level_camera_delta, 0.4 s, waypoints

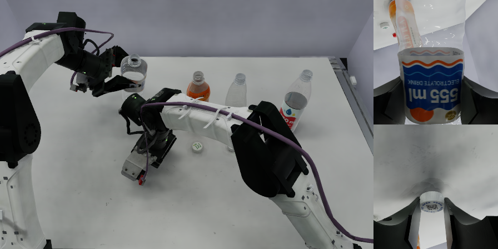R -80 685 476, -17 97 16, -87 -22 44, 29. L -143 529 594, 67 70 24, -4 -29 96, 56. Camera 709, 0 78 63, 100 0 0

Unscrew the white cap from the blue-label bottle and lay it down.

R502504498499500499471 L502501500497500498460
